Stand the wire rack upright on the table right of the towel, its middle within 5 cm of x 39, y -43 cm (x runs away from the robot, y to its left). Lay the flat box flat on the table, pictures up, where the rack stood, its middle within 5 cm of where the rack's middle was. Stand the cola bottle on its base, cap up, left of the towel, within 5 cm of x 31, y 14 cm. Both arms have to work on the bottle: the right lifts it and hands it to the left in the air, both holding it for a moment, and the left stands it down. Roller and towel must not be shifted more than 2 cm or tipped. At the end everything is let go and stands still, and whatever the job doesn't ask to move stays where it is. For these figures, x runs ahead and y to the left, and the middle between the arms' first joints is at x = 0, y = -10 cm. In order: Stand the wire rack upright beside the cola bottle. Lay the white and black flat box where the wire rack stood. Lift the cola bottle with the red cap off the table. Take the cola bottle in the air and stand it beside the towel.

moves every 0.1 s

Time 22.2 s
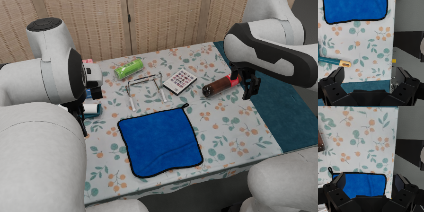C551 R563667402501600499527498404085e593580289 L443666366502600498527497404085e473581253

R488503508
R477507515
R456513529500499500500
R438520539499499500500
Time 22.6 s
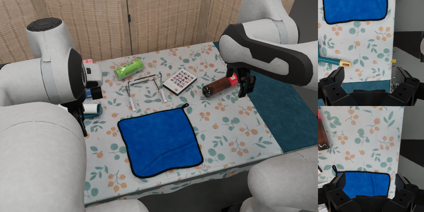C551 R558667406501600502529501404085e592579294 L443666366502600498527497404085e473581253

R426525546497499501500
R421528550496499501500
R421529552496499501500
R422529553496500501500
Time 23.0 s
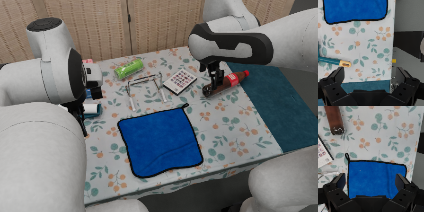C551 R537673418502600503532502405085e585574314 L443666366502600498527497404085e473581253

R422528552496500501500
R422527552497500501500
R423526552
R424525553498499500500
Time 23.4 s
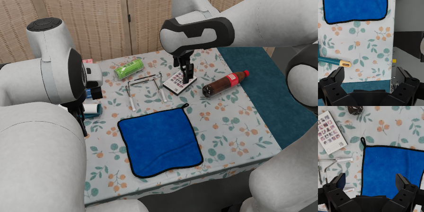C551 R515680432500600501533501406085e574575336 L443666366502600498527497404085e473581253

R426526554
R426526555499499499500
R433525550
R440524545499499498500
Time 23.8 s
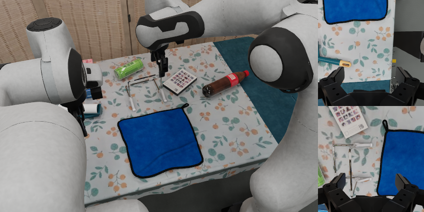C551 R494686445498600501536502407085e564582355 L443666366502600498527497404085e473581253

R453519536
R463515529
R478509519
R489505511
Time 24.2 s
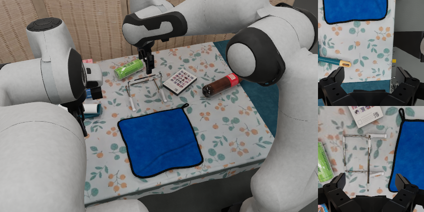C551 R483690453498600500537501407085e558590365 L443666366502600498527497404085e473581253

R496502506500501497500
R500501503500501497500
R500502501500501497500
R500503500500501497500
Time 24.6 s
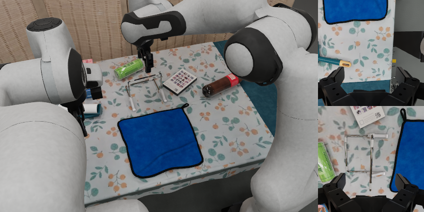C551 R483689454499600500537501407085e557591366 L443666366502600498527497404085e473581253

R499503500
R498503500
R499503501
R499502501
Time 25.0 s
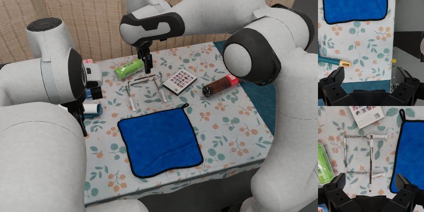C551 R482690454501600500536500407085e556591367 L443666366502600498527497404085e473581253

hold
hold
hold
hold
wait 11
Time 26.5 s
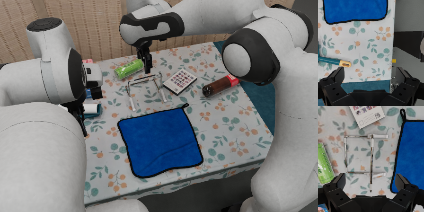C551 R482691454501600500536500407085e556592367 L443666366502600498527497404085e473581253

R502507500500500500465
R502515500500500500465
R503530500500501500468
R503543500500501501483
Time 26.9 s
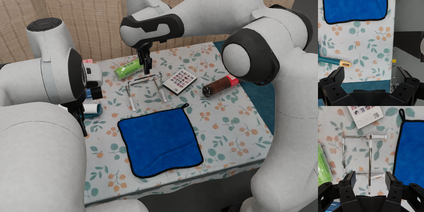C551 R482694453501600499536499407051e556592368 L443666366502600498527497404085e473581253

R502548502
R502548504
R502539505
R502530506
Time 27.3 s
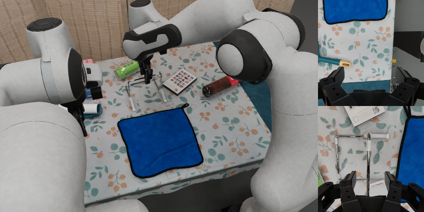C551 R483707452501600498536498407050e554596371 L443666366502600498527497404085e473581253

R502520506
R502514505
R502509505
R502506505
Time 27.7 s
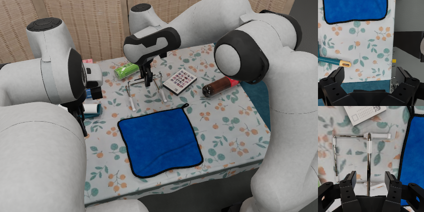C551 R483710453501600498536498407050e554597372 L443666366502600498527497404085e473581253

R502505505
R502505505
R502505505
R502504504
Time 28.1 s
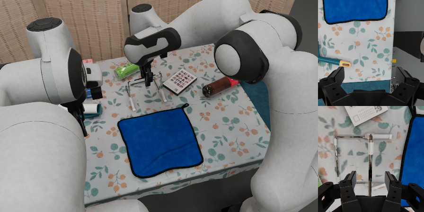C551 R483710453500600499535499406050e554597372 L443666366502600498527497404085e473581253

R501503502
hold
hold
hold
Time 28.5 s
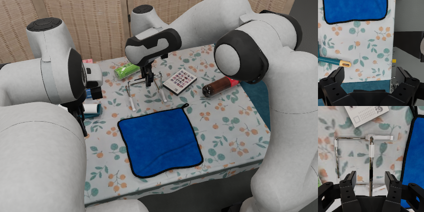C551 R483711454500600500535500406050e554597372 L443666366502600498527497404085e473581253

hold
R499500499500500499460
R500500500500500499460
R500500500500500499460
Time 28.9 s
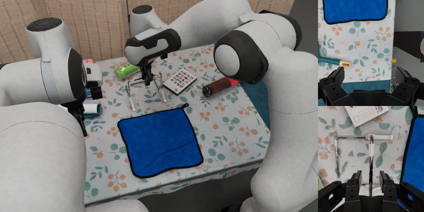C551 R483711454500600500535500406024e554597372 L443666366502600498527497404085e473581253

R500500500500501500468
R500500500500501500483
R500499500500500500494
R500499500
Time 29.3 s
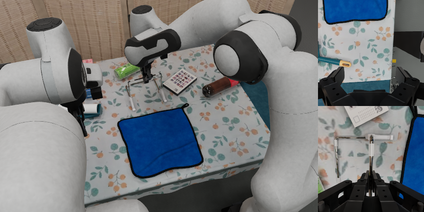C551 R483711454500600500535500406004e554597372 L443666366502600498527497404085e473581253

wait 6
R500485500
R500471500
R508448497
R516428492
R539434481
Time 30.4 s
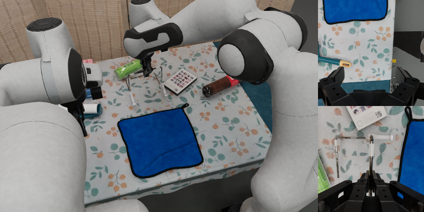C551 R484700455501600502534501406004e556593368 L443666366502600498527497404085e473581253

R560449471498501501496
R578472462497501502496
R587490454496501502496
R588498452497500503496
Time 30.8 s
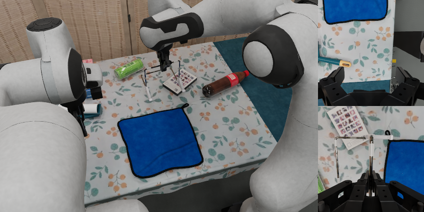C551 R505690449503600501533500406004e565583356 L443666366502600498527497404085e473581253

R585500451498500503496
R582498452499500504496
R581496452500501504496
R580495453500501504496
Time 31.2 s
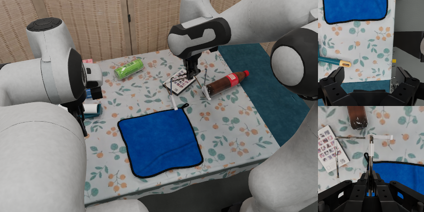C551 R530691438504600499532498405004e575576343 L443666366502600498527497404085e473581253

R579494454501501504496
R578495455501500505496
R577495455501500505496
R573507457501500505496
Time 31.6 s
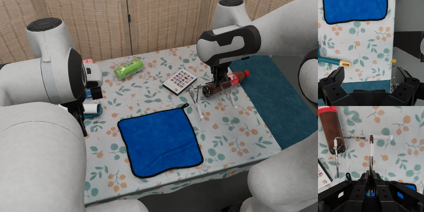C551 R555690428504600499531497405004e582573328 L443666366502600498527497404085e473581253

R570518459502501505496
R550534468502500504496
R534546476502500503496
R516546485
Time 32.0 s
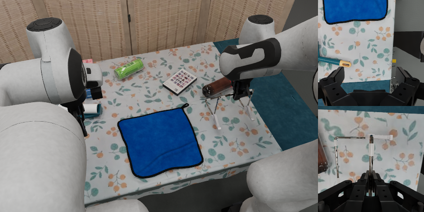C551 R571700420501600500529500404004e585573322 L443666366502600498527497404085e473581253

R506543492
R502533498
R502525501
R502515502
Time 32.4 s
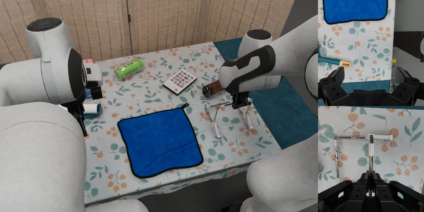C551 R572709418501600500529500404004e584573328 L443666366502600498527497404085e473581253

R502508502
R502504502
R502502502
R502501501
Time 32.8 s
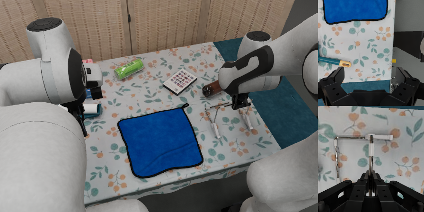C551 R572710419501600501531500405004e584573329 L443666366502600498527497404085e473581253

R502502500
hold
R498502500
R497502499
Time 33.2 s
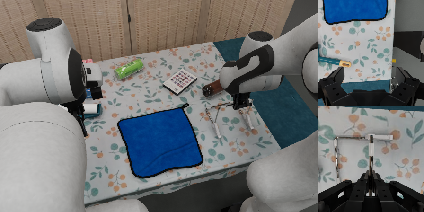C551 R573710419500600501531500405004e584573330 L443666366502600498527497404085e473581253

R497501499
hold
hold
hold
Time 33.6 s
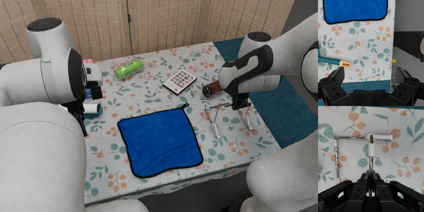C551 R572711419500600500531500405004e584573330 L443666366502600498527497404085e473581253

hold
R500499500500500500536
R500499500500500500536
R500499500500500500535
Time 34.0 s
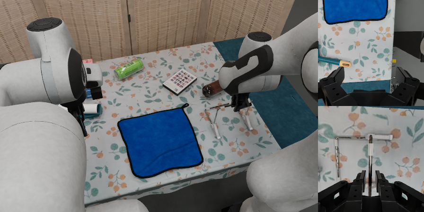C551 R572711419500600500531500405024e584573330 L443666366502600498527497404085e473581253

R500499500500500500522
R500499500500500500510
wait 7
R500486500
R500473500
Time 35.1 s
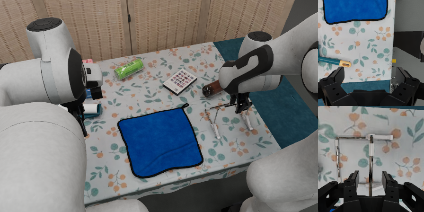C551 R572710419500600501531500405040e584573329 L443666366502600498527497404085e473581253

R496452504499499500500
R492435507499497500500
R477447524500493500500
R464468538500489500500
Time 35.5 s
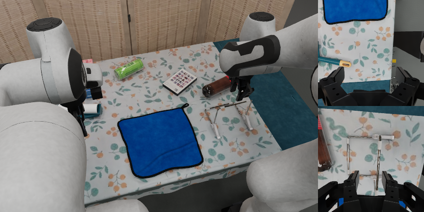C551 R569695424500600502534501406040e584573323 L443666366502600498527497404085e473581253

R453495548499487500500
R448516554497486500500
R447529560496485499500
R447533565496485499500
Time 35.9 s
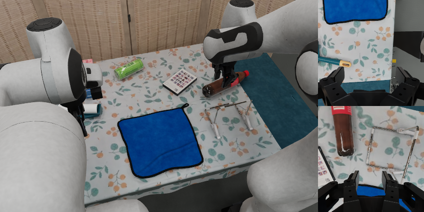C551 R555693437500600503547503412040e581574335 L443666366502600498527497404085e473581253

R447533568496485499500
R447531569497485499500
R448528569498485499500
R449526567498485499500
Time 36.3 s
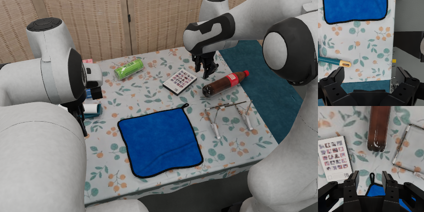C551 R541700454499600502559502419040e574580354 L443666366502600498527497404085e473581253

R452531564498486498500
R454537561498486498500
R464546550498489497500
R474553540498491496500
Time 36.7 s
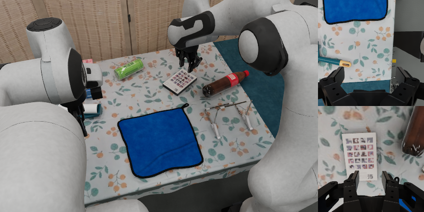C551 R525709471496600501569503428040e567592372 L443666366502600498527497404085e473581253

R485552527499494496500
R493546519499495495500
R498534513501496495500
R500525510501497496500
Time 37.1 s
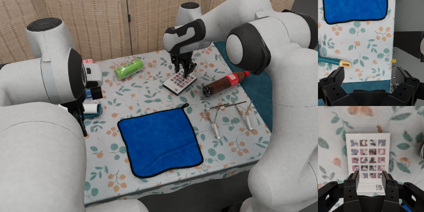C551 R522722475496600498572501430040e564601381 L443666366502600498527497404085e473581253

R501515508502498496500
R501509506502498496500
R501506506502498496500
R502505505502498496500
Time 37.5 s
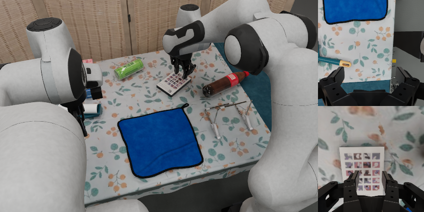C551 R522724476497600498572501430040e564602382 L443666366502600498527497404085e473581253

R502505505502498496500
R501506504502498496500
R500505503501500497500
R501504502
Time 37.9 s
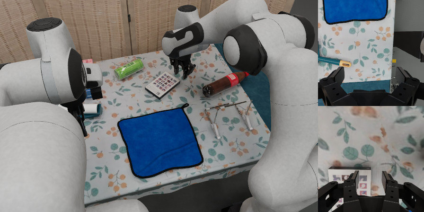C551 R522725477499600499574500433040e563603383 L443666366502600498527497404085e473581253

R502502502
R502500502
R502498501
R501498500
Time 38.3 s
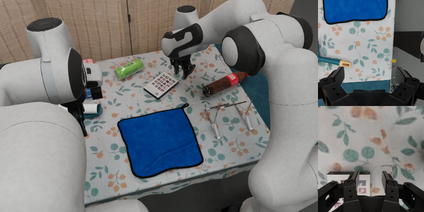C551 R522725478500600500573500431040e562604383 L443666366502600498527497404085e473581253

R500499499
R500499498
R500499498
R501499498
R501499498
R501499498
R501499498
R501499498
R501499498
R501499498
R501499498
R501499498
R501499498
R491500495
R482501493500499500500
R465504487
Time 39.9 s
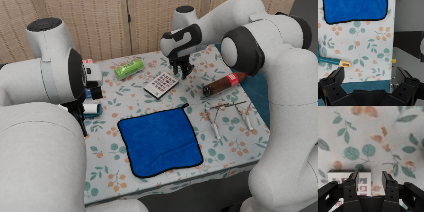C551 R520725476500600500573500431040e561604383 L443666366502600498527497404085e473581253

R452506484500498500500
R449507483
R451509485
R462509491500499501500
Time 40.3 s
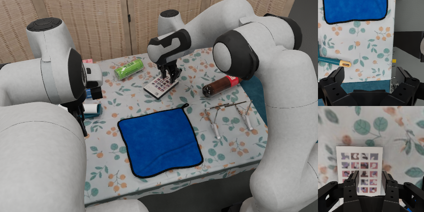C551 R506726470501600500574499433040e556604381 L443666366502600498527497404085e473581253

R471509497
R483508503
R490507506
R494506507
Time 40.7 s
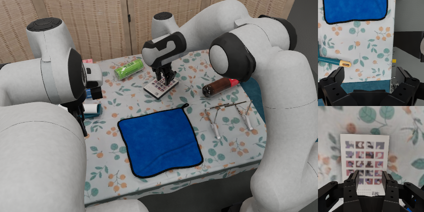C551 R501727468501600500574499433040e554605380 L443666366502600498527497404085e473581253

R494505507
R494505507
R495505506
R496504504
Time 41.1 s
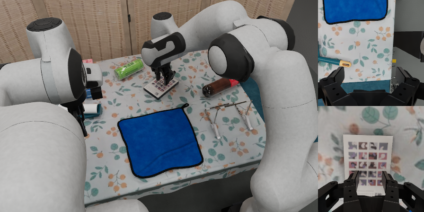C551 R500728469501600500574500433040e554606381 L443666366502600498527497404085e473581253

R498503502
hold
hold
R501498499
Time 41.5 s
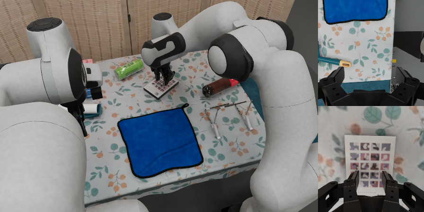C551 R500728470500600500574500433040e554607382 L443666366502600498527497404085e473581253

R500498498
R500498498
R501498498
R501498498
R501498499
R501498499
R501498499
R501498499
R501498499
R501498498
R501499498
R502499498
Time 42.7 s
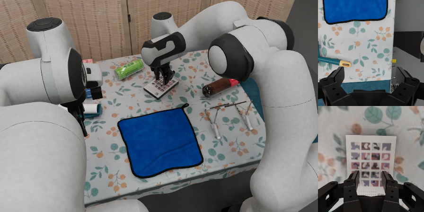C551 R500728470500600500574500433040e554607382 L443666366502600498527497404085e473581253

R502500498
R502500498
R502501498
R501500498
hold
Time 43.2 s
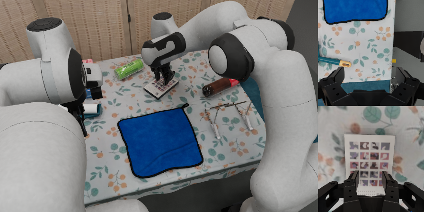C551 R500728470500600500574500433040e554607382 L443666366502600498527497404085e473581253

hold
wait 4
R500504501
R500507501501499499500
R500508501
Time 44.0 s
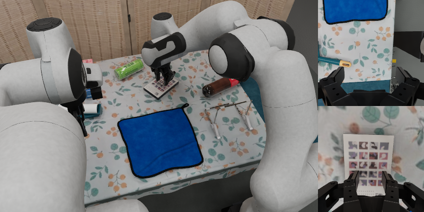C551 R500728469500600500575499433040e554607382 L443666366502600498527497404085e473581253

R499510502
R497512503
R496511504
R496513505
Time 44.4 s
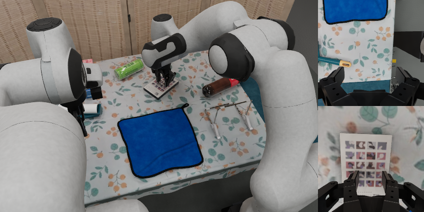C551 R501729468501600499575499434040e554607382 L443666366502600498527497404085e473581253

R495515506
R495515506
R495517506
R495518506
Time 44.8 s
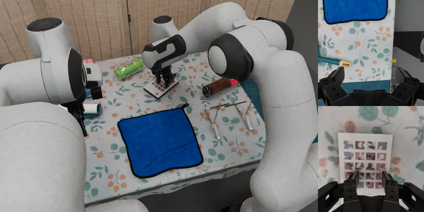C551 R501731468501600499575499434040e554607382 L443666366502600498527497404085e473581253

R495516507
R495516507
R495517507
R495517507
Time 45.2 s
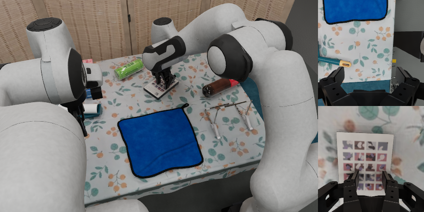C551 R501733468501600499575499434040e554608383 L443666366502600498527497404085e473581253

R495519507
R495521507
R500500500500500500500
hold
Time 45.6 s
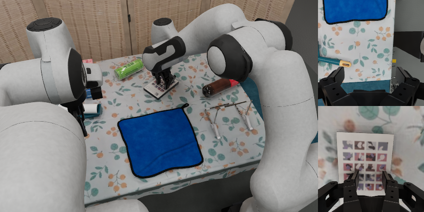C551 R501733468501600499575499434040e554608383 L443666366502600498527497404085e473581253

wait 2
R500502500
R499505501
R499508501
R498510502
R498513503
R497515504
R497517504
R496519505
R495522506501501501500
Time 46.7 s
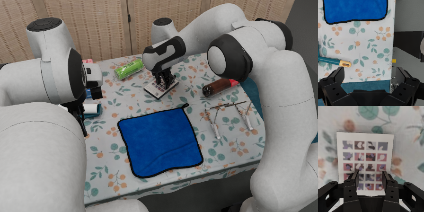C551 R501733468501600499575499434040e554608383 L443666366502600498527497404085e473581253

R495523507
R494525508
R500500500500500500500
hold
hold
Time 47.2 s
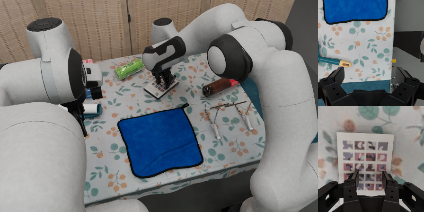C551 R501733468501600499575499434040e554608383 L443666366502600498527497404085e473581253

hold
R500502500
R500502500
R496505497
R492508495
R484509490
R477510485
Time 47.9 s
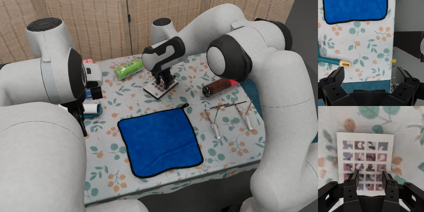C551 R500733467501600500575499434040e553608382 L443666366502600498527497404085e473581253

R467510479
R461510475
R466511478
R470511480
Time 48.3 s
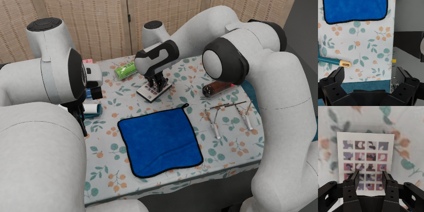C551 R492733462501600500575499434040e550608380 L443666366502600498527497404085e473581253

R475511483
R478511485
R480512486
R481512487
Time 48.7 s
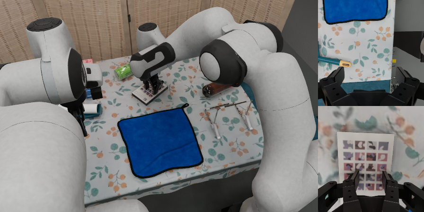C551 R488733459501600500575499434040e548608379 L443666366502600498527497404085e473581253

R482512488
R483512489
R483513489
R483513490
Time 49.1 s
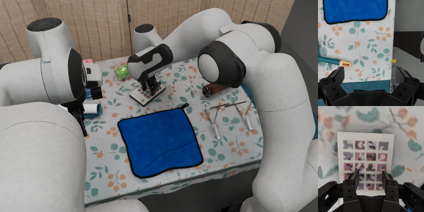C551 R485733457501600500575499434040e547608379 L443666366502600498527497404085e473581253

R485514491
R487514492
R489514494
R491514495
